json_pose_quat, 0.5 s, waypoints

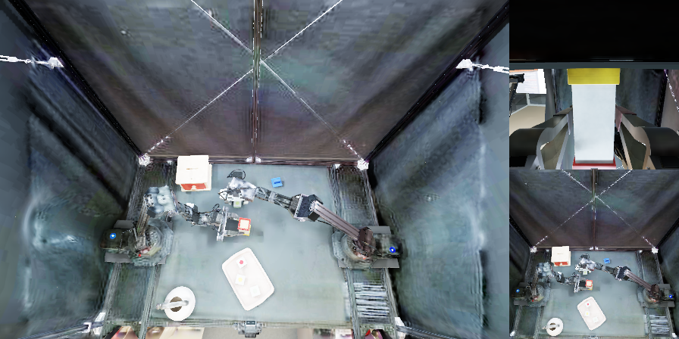R 193 79 26, -3 -1 -100, 2 100 -1, 53. L 67 46 60, -14 -99 -10, 99 -14 0, 43. Camera -175 8 1144, 44 -1 -90, 1 -100 2
{"right": {"position": [0.193, 0.079, 0.026], "rotation": [0.016, -0.011, -1.000, 0.005], "gripper": 0.053}, "left": {"position": [0.067, 0.046, 0.060], "rotation": [0.441, 0.562, 0.486, -0.504], "gripper": 0.043}}

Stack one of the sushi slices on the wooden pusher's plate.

{"right": {"position": [0.193, 0.079, 0.021], "rotation": [0.018, -0.015, -1.000, 0.008], "gripper": 0.054}, "left": {"position": [0.066, 0.046, 0.060], "gripper": 0.000}}
